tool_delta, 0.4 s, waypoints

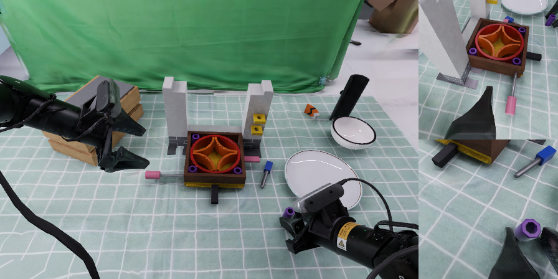R 192 496 244, -37 70 61, 86 1 50, 35. L -129 384 340, 75 64 18, 24 0 -97, 83. Camera 517, 2 73 69, 100 -3 0

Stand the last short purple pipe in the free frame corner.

R505499486500500500501 L490521509501492494498
